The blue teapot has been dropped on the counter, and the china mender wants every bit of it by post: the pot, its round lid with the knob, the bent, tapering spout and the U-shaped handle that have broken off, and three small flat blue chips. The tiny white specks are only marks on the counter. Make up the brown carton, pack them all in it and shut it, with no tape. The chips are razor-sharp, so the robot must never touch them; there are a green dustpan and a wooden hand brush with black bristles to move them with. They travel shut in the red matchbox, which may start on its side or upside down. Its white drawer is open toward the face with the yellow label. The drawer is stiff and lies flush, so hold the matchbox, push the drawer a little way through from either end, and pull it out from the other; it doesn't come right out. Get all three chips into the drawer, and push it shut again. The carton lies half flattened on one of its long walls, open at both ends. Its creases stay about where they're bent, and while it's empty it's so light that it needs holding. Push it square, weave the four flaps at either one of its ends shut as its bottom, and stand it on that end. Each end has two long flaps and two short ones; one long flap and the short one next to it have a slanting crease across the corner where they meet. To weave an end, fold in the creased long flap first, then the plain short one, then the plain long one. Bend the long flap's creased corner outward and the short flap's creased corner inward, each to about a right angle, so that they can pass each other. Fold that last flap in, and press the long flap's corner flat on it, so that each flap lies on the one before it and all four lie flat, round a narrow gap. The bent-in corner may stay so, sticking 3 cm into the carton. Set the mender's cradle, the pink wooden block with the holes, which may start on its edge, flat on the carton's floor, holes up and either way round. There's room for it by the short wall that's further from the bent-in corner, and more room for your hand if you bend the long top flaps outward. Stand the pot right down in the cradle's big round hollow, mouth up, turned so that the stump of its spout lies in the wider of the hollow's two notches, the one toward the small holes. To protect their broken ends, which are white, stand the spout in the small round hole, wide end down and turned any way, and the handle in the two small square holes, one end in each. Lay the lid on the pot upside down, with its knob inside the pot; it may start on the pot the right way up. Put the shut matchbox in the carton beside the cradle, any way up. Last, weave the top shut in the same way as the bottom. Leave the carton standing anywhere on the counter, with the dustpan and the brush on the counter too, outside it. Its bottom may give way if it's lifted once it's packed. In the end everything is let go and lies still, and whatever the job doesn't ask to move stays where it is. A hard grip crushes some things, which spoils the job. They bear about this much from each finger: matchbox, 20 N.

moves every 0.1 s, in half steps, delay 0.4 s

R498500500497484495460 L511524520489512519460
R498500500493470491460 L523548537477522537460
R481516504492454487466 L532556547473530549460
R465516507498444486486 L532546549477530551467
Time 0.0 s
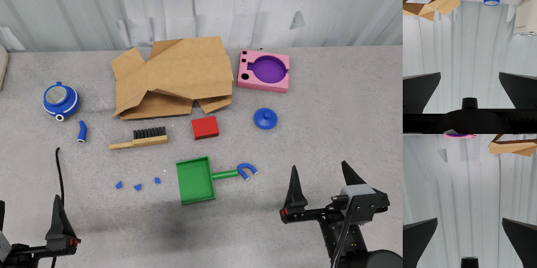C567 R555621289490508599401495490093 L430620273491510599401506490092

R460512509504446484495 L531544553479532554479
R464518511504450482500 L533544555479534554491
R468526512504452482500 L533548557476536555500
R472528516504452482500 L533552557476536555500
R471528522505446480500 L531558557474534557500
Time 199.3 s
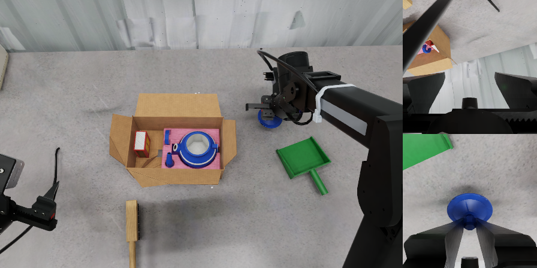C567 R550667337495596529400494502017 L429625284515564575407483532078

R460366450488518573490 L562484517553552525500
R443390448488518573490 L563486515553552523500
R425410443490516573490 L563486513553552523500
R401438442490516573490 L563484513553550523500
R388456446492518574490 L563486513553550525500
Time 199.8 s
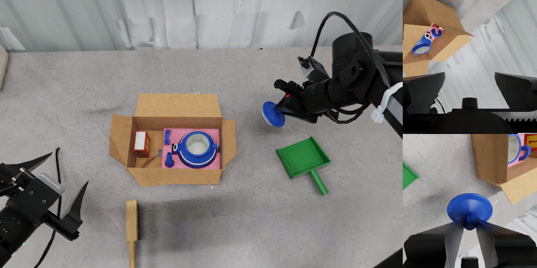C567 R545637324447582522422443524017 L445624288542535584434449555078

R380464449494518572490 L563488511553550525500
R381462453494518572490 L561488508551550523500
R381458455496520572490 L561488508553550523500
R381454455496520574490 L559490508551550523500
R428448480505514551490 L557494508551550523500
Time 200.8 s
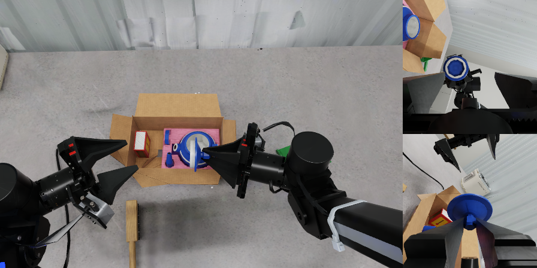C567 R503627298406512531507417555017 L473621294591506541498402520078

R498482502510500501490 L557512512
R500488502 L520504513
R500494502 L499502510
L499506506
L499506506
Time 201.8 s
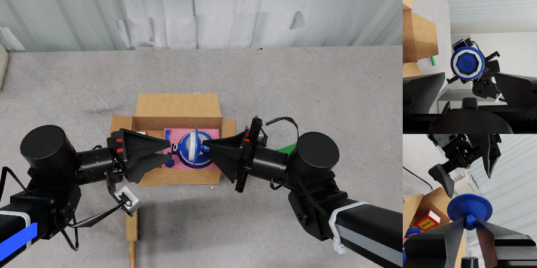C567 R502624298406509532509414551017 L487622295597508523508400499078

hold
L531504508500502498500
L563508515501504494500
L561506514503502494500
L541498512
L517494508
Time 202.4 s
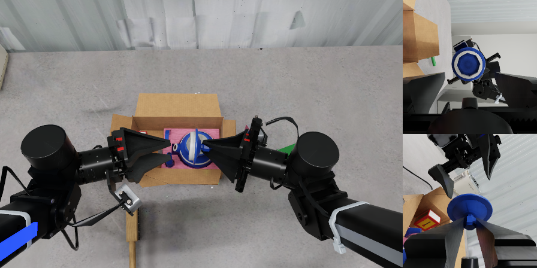C567 R502624298406509532509414551017 L489623296597508523508400501078

L506498503
L500500500500498500460
L500500500500500500460
L500498498500500500460
L501498496500502500460
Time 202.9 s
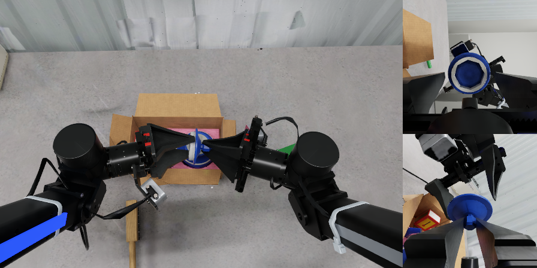C567 R502624298406509532509414551017 L498624298597506522506400500078

L501500496500502500460
L501500496500502500460
hold
hold
hold
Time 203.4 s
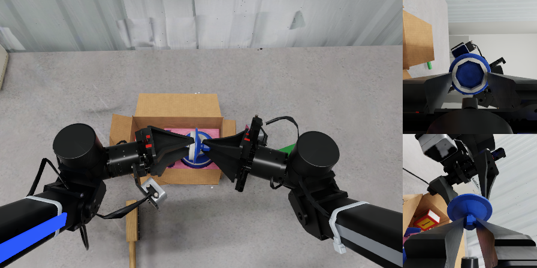C567 R503624299406509533509414551017 L498624299597506523506400500054

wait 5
R500500498498500500527
R500500500498500500527
R500502500498500500522
R500502500498500500505 L499500510
L499500510502494500490
L499500508
L499500506
R523498493
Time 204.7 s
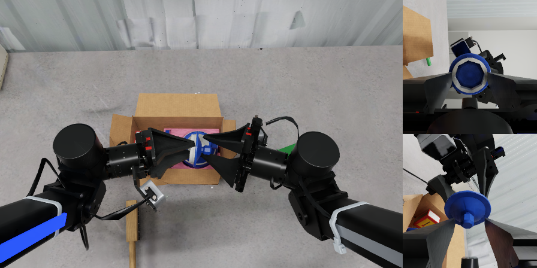C567 R502624298406509532509414551043 L498624297598506520506400500054

R545496484
R558496478
R558496476
R535498483
R514502490
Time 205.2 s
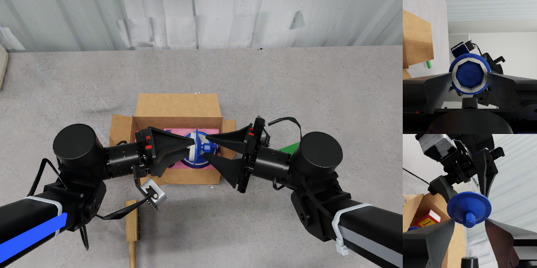C567 R506623297406509533510415551043 L498624298597506522506400499054

R501504496
hold
hold
hold
hold
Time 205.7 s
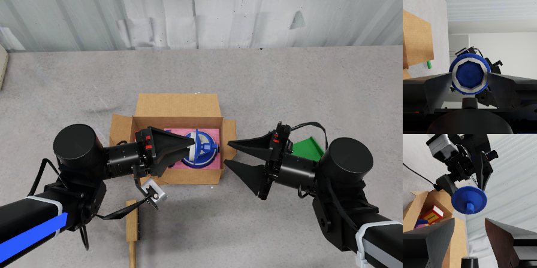C567 R514623294406509532509415552043 L498624298597505522506400499054

R528500500513494478500 L503512508505504525490
R552500501526488455500 L504528519511510550490
R567506499530484442500 L504542519513512566490
R566520489527482437500 L502556512511514570490
R566520487529482435500 L501556510513516570490
R568516491533482434500 L500550512513518568490
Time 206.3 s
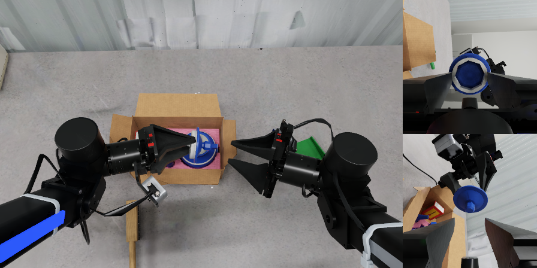C567 R518621296407518532498410543043 L499624302596517521518402495054

R572512494533482434500 L498548512513516568490
R571510496531482434500 L498546514513516568490
R573508498531482436500 L496544516513516570490
R573506500531482436500 L494540515513516570490
R574504502531482434500 L492536513513514568490
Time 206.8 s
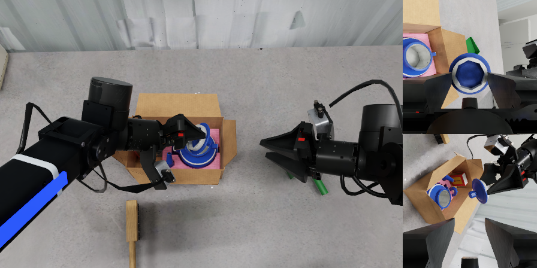C567 R532623296419550530455414521043 L500633307579559517561423483054

R574502502531482434500 L492534513513514568490
R576502504533484436500 L490534513513514566490
R576500504533484436500 L488534513511514566490
R578500507533484434500 L490556511506510543490
R578500509531484434500 L492578511501506520490
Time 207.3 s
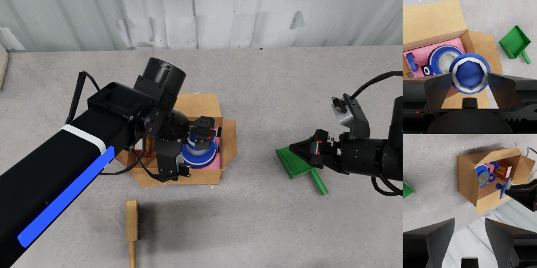C567 R550624296450578539414449491043 L501642312536591520590472467054

R550500507520490458500 L493556509499502506490
R524498505509496481500 L495522507
R506498503
R504498503
hold
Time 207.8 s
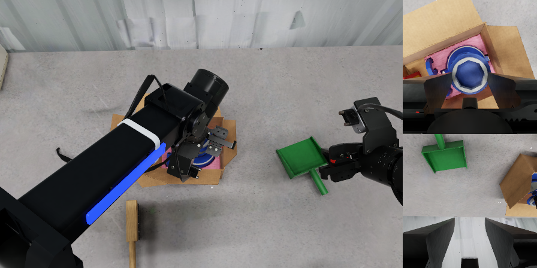C567 R566625297482582554404497473043 L500655315510597523592499461054

hold
hold
hold
hold
L498514500
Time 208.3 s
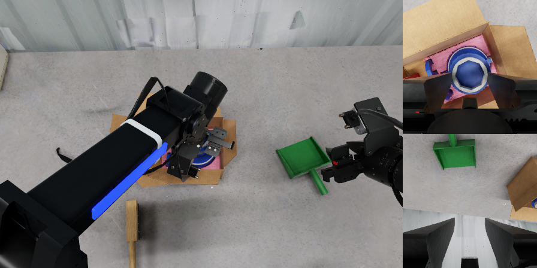C567 R567625298484582555404499473043 L500655315510597524592500461054

L500528502
L500538502498500500490
L499544504
L500530502
L502516500
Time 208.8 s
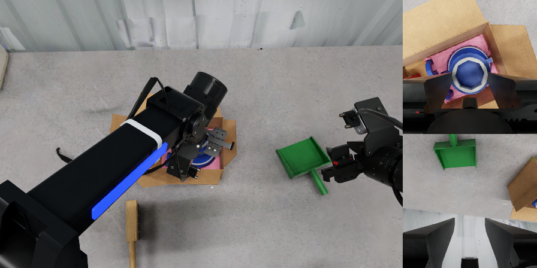C567 R567625298484582555404499473043 L500656315510597524592500460054

L502512498
L500516498
L501524496
L501526496
L500520498
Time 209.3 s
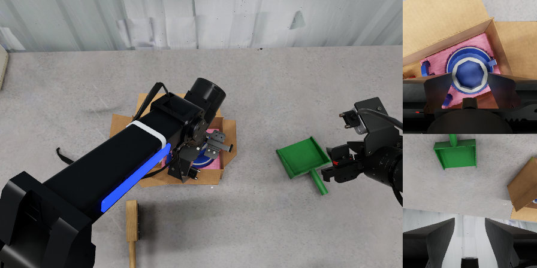C567 R567625298484582555404499473043 L500661316510597523592500461054

L500512498
L500508498
L501508496
L501508496
L501508496
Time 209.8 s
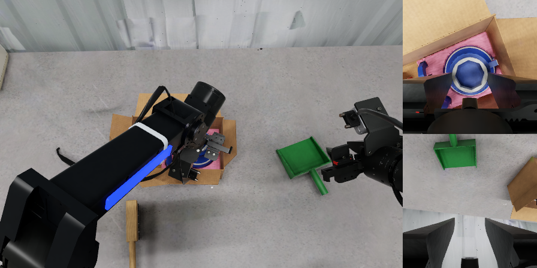C567 R567625298484582555404499473043 L500664316510597523592500460054

L500506498
L500506498
L500504498
L498504498
L499504496
L498504498
L498504498
L498502498
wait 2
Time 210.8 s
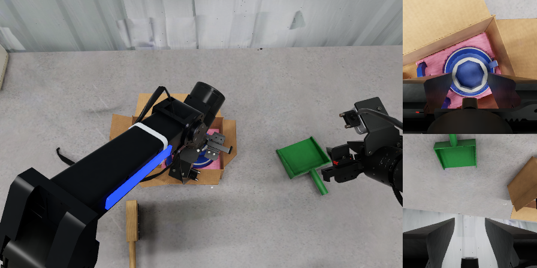C567 R567625298484582555404499473043 L500664316511597523592499460054

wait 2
L498502498498500502520
L498502498498500502520
L500502498498500502517
hold
L502496500
L505486509
L505488509
L503476506
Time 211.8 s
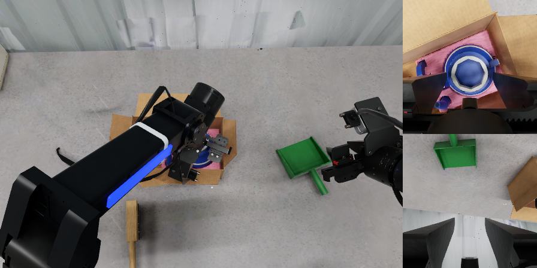C567 R567625298484582555404499473043 L500666315509598520592500460072

L501468504
L502448502
L500436500
L500454498
L499482496
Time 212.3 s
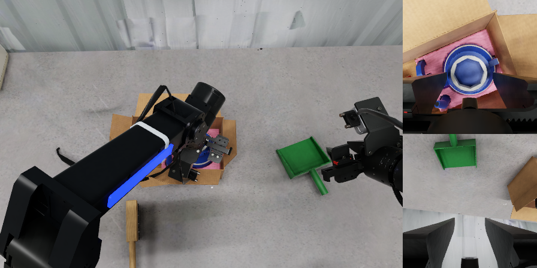C567 R567625298484582555404499473043 L500663316510597522592500460072

L499502496
L498504498
L498504498
hold
hold
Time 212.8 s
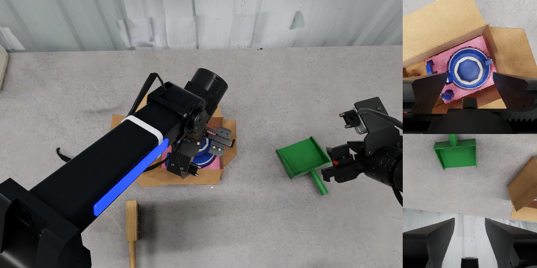C567 R567625298484582555404499473043 L500654316510597522592500460072

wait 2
R446510511499494504460 L494472499
R394518522499488510460 L490442499
R365526526496488514470 L463444493493486489500
R367530526494492511490 L435462487485472478500
R367530528496492512500 L404488477474458468460
R369528530498492512500 L393496473469450461460
R368522532498492512500 L391494471469446457460
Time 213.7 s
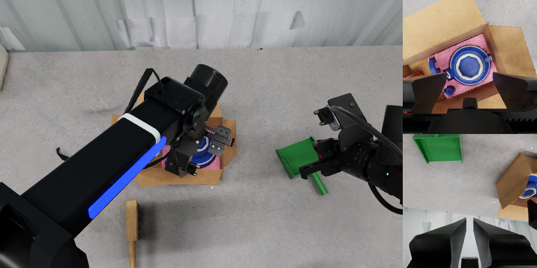C567 R550627301476582553407495465000 L499647315511597521592498462072

R366518534500492512500 L391492473470446455461
R366520534500490512500 L389492471470448455473
R366522534498490512500 L389492471468448455491
R366522534498490512500 L397492470468448455500
R364524532498490512500 L405490471468448455500
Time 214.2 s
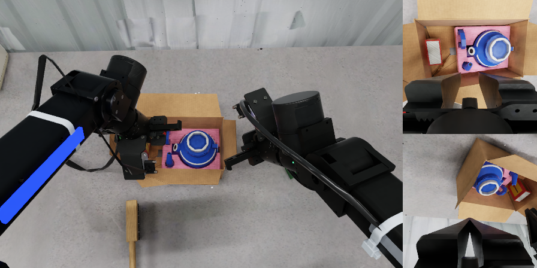C567 R521633306465581547411487456000 L474647310529595508596471499019

R364524532499488510500 L427496476469450457500
R365526530499488510500 L444504478469452459500
R369528530498486512500 L474508482487454450500
R371532529496486512500 L492506485504452442500
R397546528497492508500 L503502494516452440500
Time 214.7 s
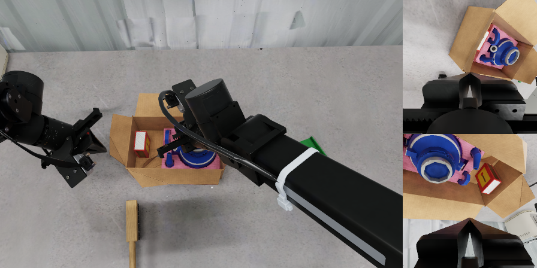C567 R484639314452578540419477447000 L445647303558581506568448551000

R422558528 L501496504522452440500
R451554520 L526506520518466458500
R464540509 L548514535514480474500
R481520504 L550498533510492485500
R494510503 L537480523505494491500
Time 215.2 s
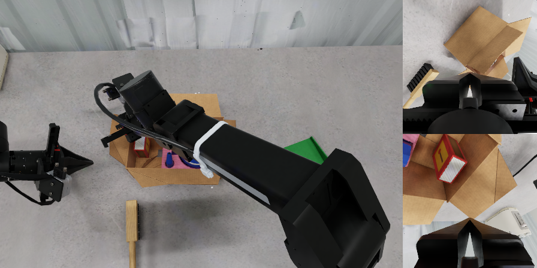C567 R457648321443575535425471440000 L442651298580552530519431569000

R501508504 L526474514509496479500
R502510502 L523478509515498468500
R502510502 L525484511514500472500
R502510502 L528482518513502480500
R502510502 L529488524508502489500
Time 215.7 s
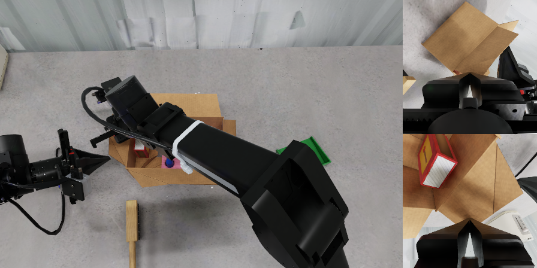C567 R452651322443575535425471441000 L451652302583539541503425566000

R504508501 L527494524505502493500
R502506500 L516496516
R502504500 L507494509
R524482489 L476482487
R545458480 L450470467
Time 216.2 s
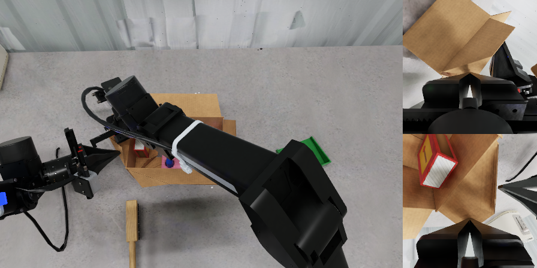C567 R452652322443575535425471441000 L456652305587525543493421561000

R573442470502506502500 L459474472
R590442462505512505500 L488486484
R609452452507520507500 L505492495
R620452452509524507500 L502490498
R626448453509526509500 L502490500
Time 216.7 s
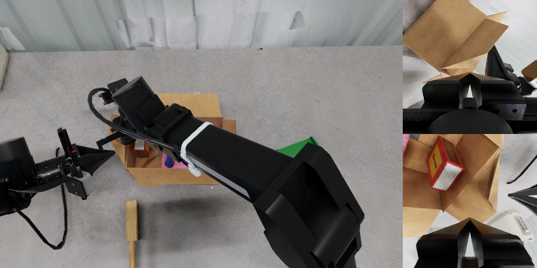C567 R460647319444575536424471442000 L451649303586525544492421561000

R626446453511526510500 L502492500
R619472440511530510500 L502496500
R613494427511534510500
R589538413511538510500
R565564410513540512500
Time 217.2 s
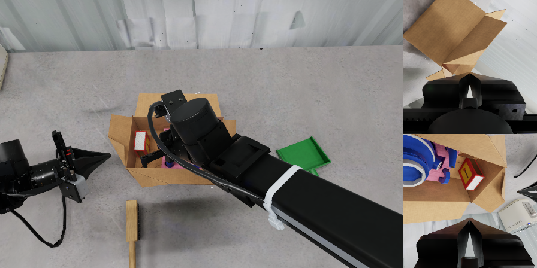C567 R485637307448571547417470453000 L451649302587524543492421561000

R551582410512540514500
R546580415514542514500
R526540455512530514500
R513502492509518511500
R499484508507508509500
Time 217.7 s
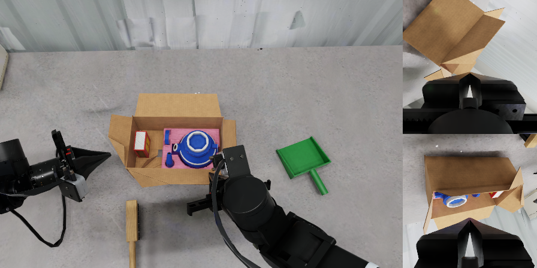C567 R509648284460564566408469475000 L451648303587524543492420560000

R502492502
R502496500
R502496500
hold
hold
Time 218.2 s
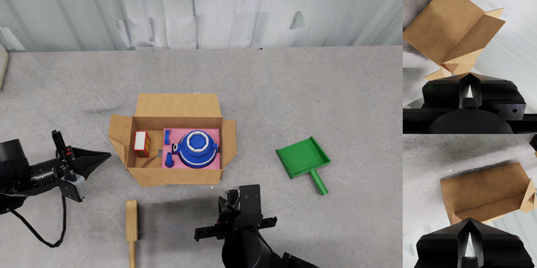C567 R512653279466558574408465485000 L451649303587524543492421560000

hold
hold
hold
R491520523 L482492512478484495500
R479538548 L465486523457466490500
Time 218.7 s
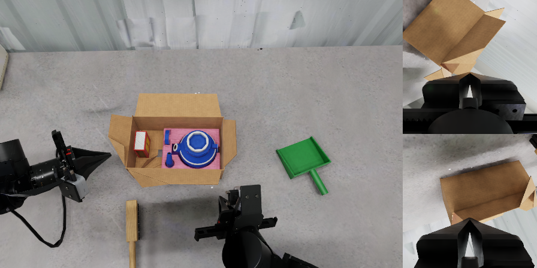C567 R512653279466558574408465486000 L451649303587524543492421560000

R478504556 L451484534443454486500
R479458554505496507500 L449488535439452486500
R491450551503496505500 L449488535438452483500
R499468550 L447488535438452483500
R498482556 L447488533437450485500
R498492562 L449490531437450485500
R496504556496504497500 L447490531439452486500
